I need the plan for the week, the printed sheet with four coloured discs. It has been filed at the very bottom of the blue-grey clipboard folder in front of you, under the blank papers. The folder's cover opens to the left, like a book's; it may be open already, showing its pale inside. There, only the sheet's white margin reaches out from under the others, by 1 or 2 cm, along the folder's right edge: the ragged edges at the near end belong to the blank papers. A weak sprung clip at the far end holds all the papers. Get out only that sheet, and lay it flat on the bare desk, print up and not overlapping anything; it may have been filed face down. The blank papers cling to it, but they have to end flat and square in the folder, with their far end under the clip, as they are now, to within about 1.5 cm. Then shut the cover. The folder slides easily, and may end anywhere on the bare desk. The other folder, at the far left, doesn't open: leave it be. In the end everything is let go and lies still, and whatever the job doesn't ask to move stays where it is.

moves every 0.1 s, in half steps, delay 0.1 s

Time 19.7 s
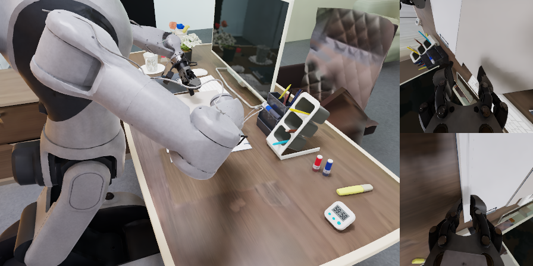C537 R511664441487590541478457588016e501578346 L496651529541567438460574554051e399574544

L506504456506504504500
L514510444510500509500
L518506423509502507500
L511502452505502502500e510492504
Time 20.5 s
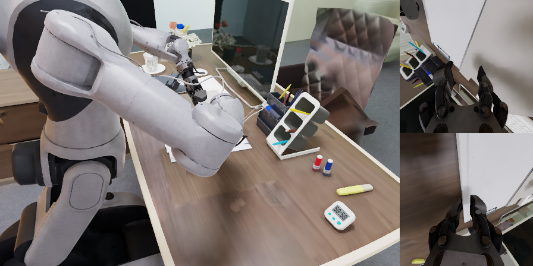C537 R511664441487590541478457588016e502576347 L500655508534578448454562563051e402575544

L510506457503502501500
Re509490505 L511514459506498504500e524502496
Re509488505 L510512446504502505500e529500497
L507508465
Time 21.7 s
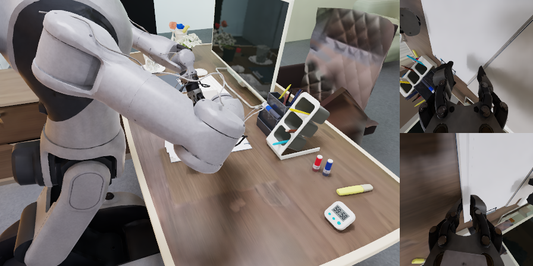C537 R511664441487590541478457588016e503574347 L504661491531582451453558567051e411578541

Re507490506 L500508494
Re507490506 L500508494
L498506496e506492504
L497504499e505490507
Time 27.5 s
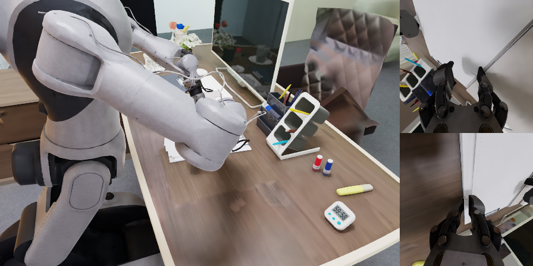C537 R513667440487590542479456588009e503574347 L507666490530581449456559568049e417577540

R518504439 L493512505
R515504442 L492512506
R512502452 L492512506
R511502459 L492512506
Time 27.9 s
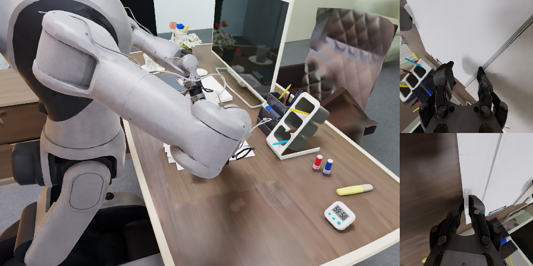C537 R516668430487590541479457588009e502571341 L507666490530581449456559568049e417577540

R507502475 L492512506
R506502478 L492512506
R505500481 L492512506
R506500478 L492512506
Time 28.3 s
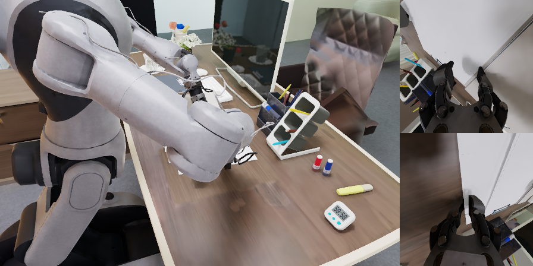C537 R517668425488590541479457588009e501570337 L507666490530581449456559568049e417577540

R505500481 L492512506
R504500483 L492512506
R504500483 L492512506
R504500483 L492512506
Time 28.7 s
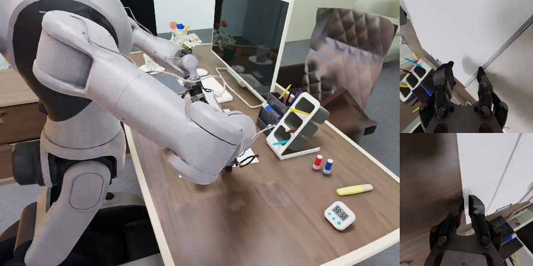C537 R518668422488590541480457588009e500569335 L507666490530581449456559568049e417577540

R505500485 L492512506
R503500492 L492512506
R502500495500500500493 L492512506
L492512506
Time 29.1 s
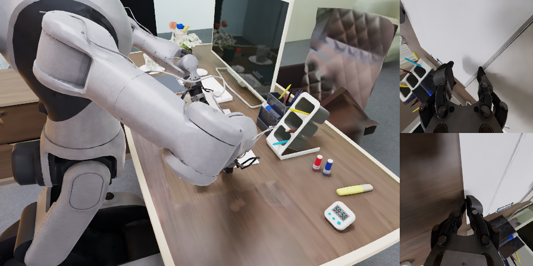C537 R518668420488590541480457588000e500569334 L507666490530581449456559568049e417577540

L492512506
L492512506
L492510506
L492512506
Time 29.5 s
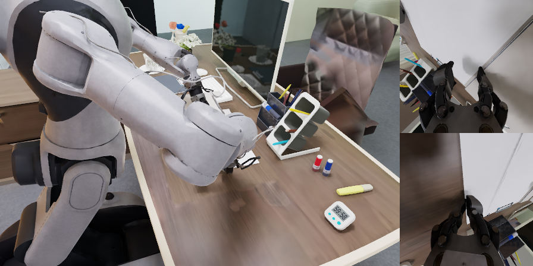C537 R518668420488590541480457588000e500568334 L507666490530581449456559568049e417577540

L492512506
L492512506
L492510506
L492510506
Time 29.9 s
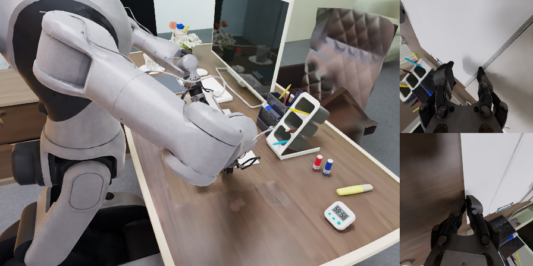C537 R518668420488590541480457588000e500568334 L507666490530581449456559568049e417577540

L492512506
L492512506
L492510506
R500496500500500500515 L495506504
R500490500500500500515 L498502501
R501488502500500500512 L499496498
R502488504 L501492493
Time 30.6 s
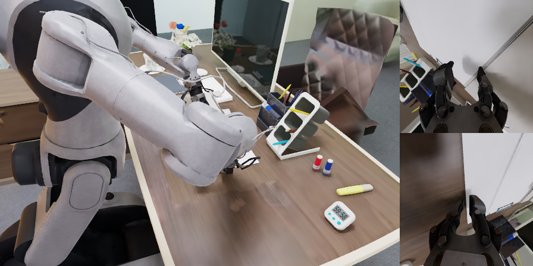C537 R518667419487591541480458588014e500568334 L507666490530581450455558568049e417577540

R500492506 L501494487
R500496506 L502494484
R500498506 L501496482
R500498506 L503502486
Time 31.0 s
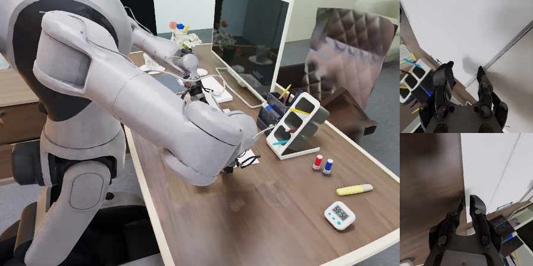C537 R518667420487591540479458588014e500568334 L507666489529582451455557568050e417577540

R502498504 L500506489
R503498503 L500508494
R503498503 L500508496
L500508496e509496501
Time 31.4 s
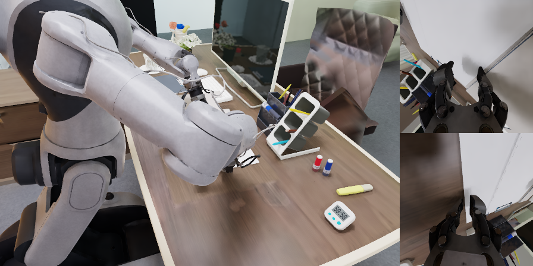C537 R518667420487590541479458588014e500568334 L507666488530582450455558568050e417578540

L498506496e507496501
L495506498
L495506498
L495506498
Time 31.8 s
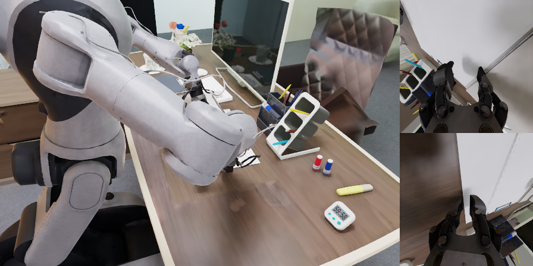C537 R518666420487590541480457588014e500568334 L508666487530581450456558568050e418577540

L495506498
L495506498
L495506498
L495506498
L495506498
L495506498
L495506498
L495506498
R500504500 L495506498
R498510501 L495506498
R498512501 L495506498
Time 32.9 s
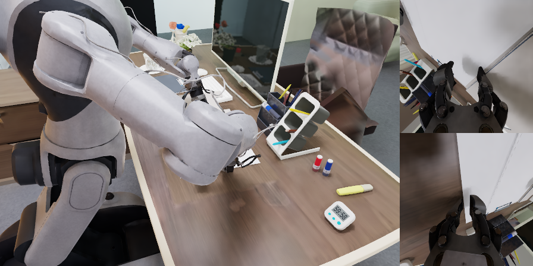C537 R519667420488590541480458588014e500568334 L508666487530581450456558568050e418577540

R496512500 L495506498
R495512498 L495506498
R495512498 L495506498
R495510498 L495506498
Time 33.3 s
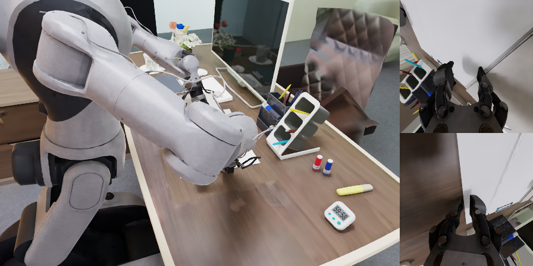C537 R519668421488590541480457588014e500569335 L508666487530581450456558568050e418577540

R494508496 L495506498
R493508494 L495506498
R493508494 L495506498
R493508494 L495506498
R493508494 L495506498
R493508494 L495506498
R493508494 L495506498
R493508494 L495506498
R493508494 L495506498
R493508494 L495506498
R493508494 L495506498
R493508494 L495506498
R493508494498500501486 L495506498
R493508494498500501486 L495506498
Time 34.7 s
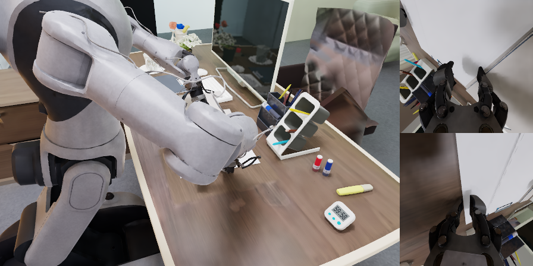C537 R519668421488590541480457588012e500569335 L508666487530581450456558568050e418577540

R494506496500500500491 L495506498
R494506496500500500491 L495506498
R494506496498500501491 L495506498
R494506496 L495506498
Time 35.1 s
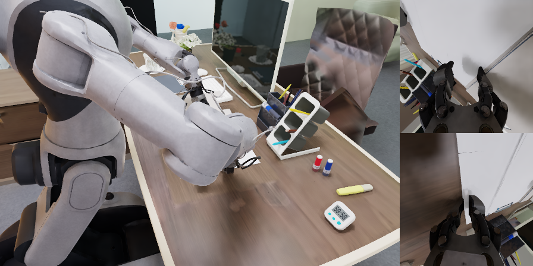C537 R519668421489590542480457588010e500569335 L508666487530581450456558568050e418577540

R494506496 L495506498
R494506496 L495506498
R494506496 L495506498
R494506496 L495506498
R494506496 L495506498
R494506496 L495506498
R494506496 L495506498
R494506496 L495506498
R494506496 L495506498
R494504496 L495506498
R494506496 L495506498
R494506496 L495506498
R495502489 L495506498
R497498482 L495506498
R499496466 L495506498
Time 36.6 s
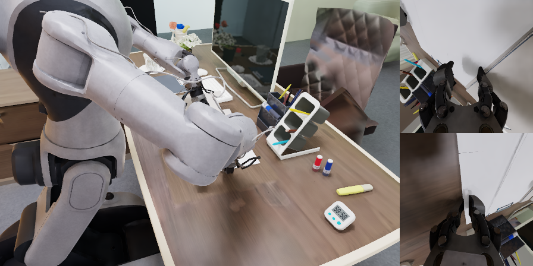C537 R519668420488590541480457588010e500569334 L508666487530581450456558568050e418577540

R504496457 L495508498
R508496445 L495508498
R507496434 L495508498
R509496423500504500492 L494508500
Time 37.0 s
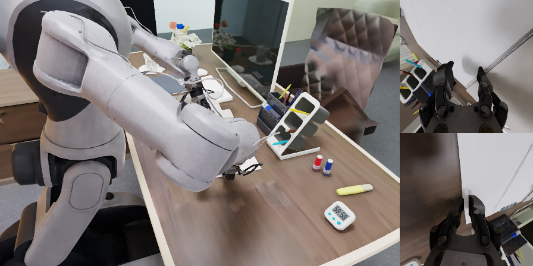C537 R519668411488590541479457588009e497566329 L508666487530581450456558568050e418577540

R509496418 L494506500
R509496418 L494506500
R510496420500504500492 L494506500
R509486423504506500492 L494506500
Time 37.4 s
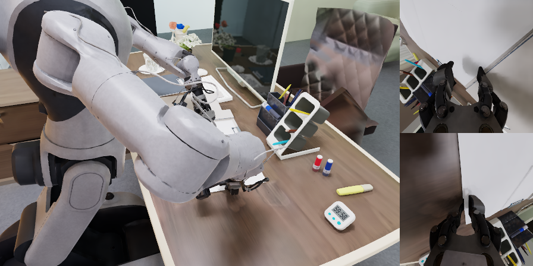C537 R520668396488590542481457588009e492562320 L508666487530581450456558568050e418577540

R510476424510504502492 L494506500
R511448433522506506492 L494506500
R516424439533510506492 L494506500
R534408451538518508492 L494506500
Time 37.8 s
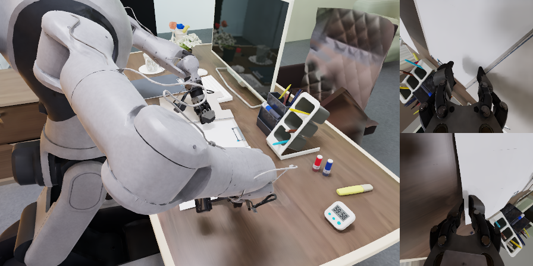C537 R521661383486583553485445582009e484557312 L508666487530581450456558568050e418577540

R546402459538524514492 L494506500
R561400468535528518492 L494488500
R567400474534530519492 L494470502
R564402482533530521492 L497448529494504496500
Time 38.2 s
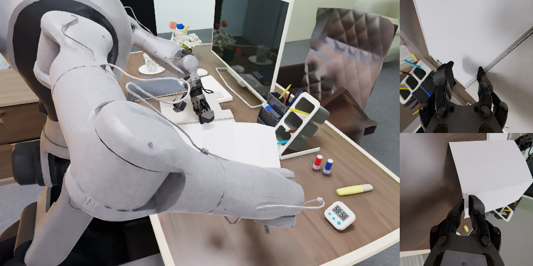C537 R529642377488564576507424565009e477552306 L506666487529582451455557569050e417576541

R559408484532532526492 L503430555487506490500
R540426492529536533492 L494442591489500489500
R523444499526538541492 L487456600486494488500
R509456505524538547492 L476476609487486490500
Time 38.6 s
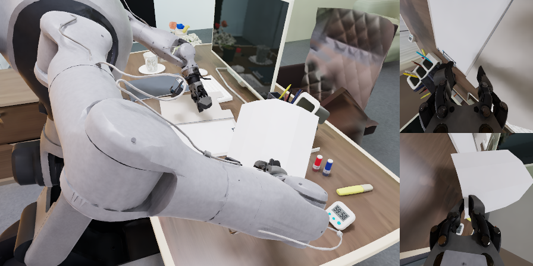C537 R538625376498543590539417540009e476551305 L505655499532576443460565565050e411570546

R500462506522538549492 L469488613487480490500
R499466507521538552492 L466492611487480490500
R499466507521538552492 L467494613487480490500
R497464508521540550492 L469492613489478489500
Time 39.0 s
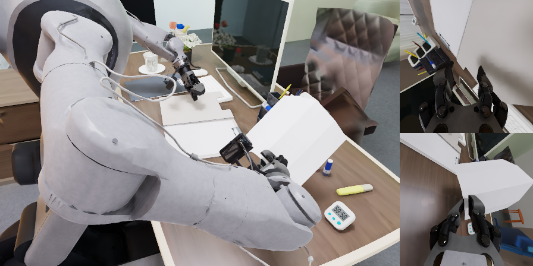C537 R539616378512529595575435510009e471549303 L499652522545567441458574553050e401565549

R497464508521540552492 L466492611490478491500
R495464509523538551492 L467498609490482491500
R497464508522538549492 L473502607490484491500
R497464508523538551492 L483520589494490496500
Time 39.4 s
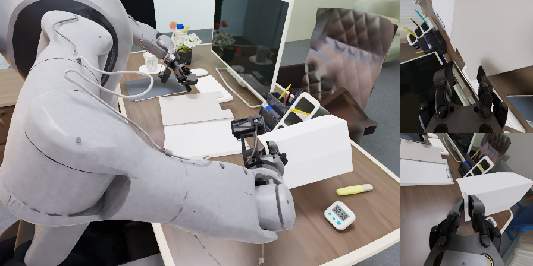C537 R540609380531521593592469477009e465545300 L492651545557559443457581541050e398565549

R495464509523538551492e468462491 L492534575
R499472509530534546492e483470496 L505540539
R499484509534530545492 L511546515
R507498506543530541492 L510528498
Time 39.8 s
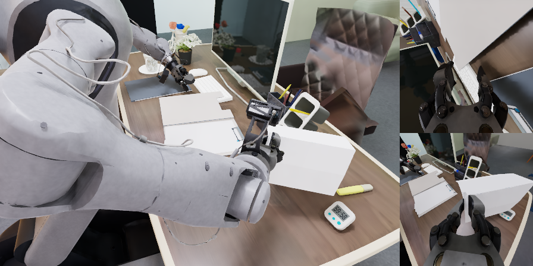C537 R541602382549517586586510449009e460540299 L488659557559558444456581539050e406572545

R509502505551528533492 L507506497
R510512504552528532492 L506494500
R513514505553528534492 L506494500
R511514506553526534492 L506494498
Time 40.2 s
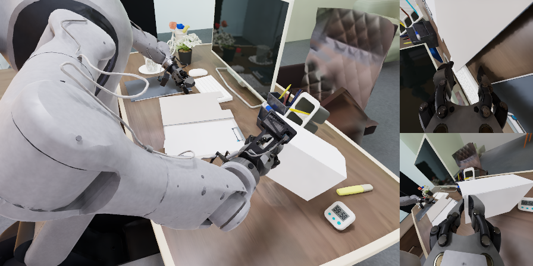C537 R545601381564501577566550444009e463543300 L489662557559558444456581538050e409575543

R511512506553526534492 L507494497
R512510508553528534492 L506496500
R511510511554528532492 L504496500
R511510511554528532492 L503498497
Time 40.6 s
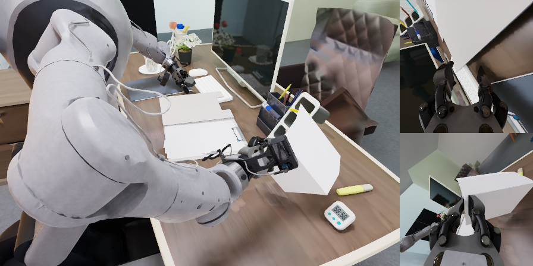C537 R549603381580492559539583459009e469549302 L489661557559558444456581538050e410575543

R511512511555528534492
R509514511551524529492
R508518510547524526492
R503540507536518513492
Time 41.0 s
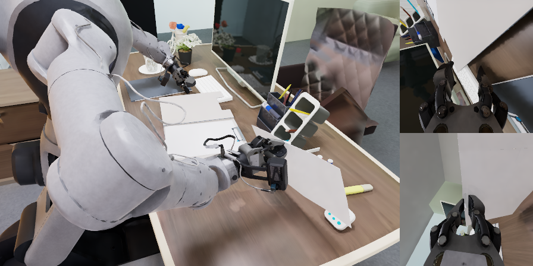C537 R552606380592492538513598489009e475556306 L490661557559558443457582538050e409575543

R498556510524512501492
R488572503512510497492e509574531
R477572501506506498492e494572526
R463572489503506503492
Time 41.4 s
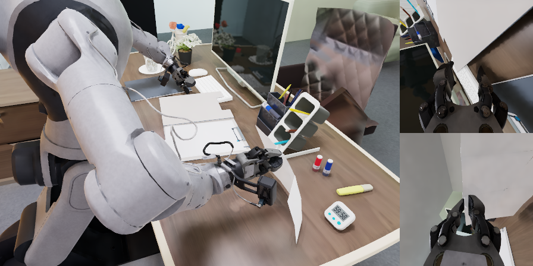C537 R551616381595488528512599503009e479567311 L490661557559558444457582538050e409575543

R453566487500502504492
R442568485496500510492
R439568482495500515491
R436564481496500517490e460518488
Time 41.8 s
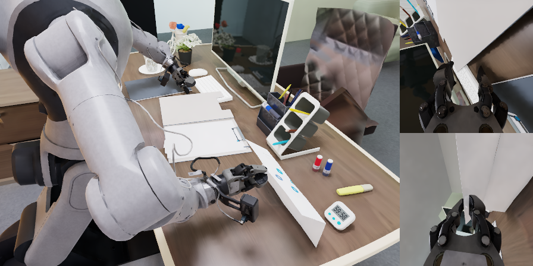C537 R542628378596491527509600503011e476574313 L490661557559558444457582538050e409575543

R435562479496500517490e455518486
R438556476494502518490
R442550481493502516490
R450540484495500515491
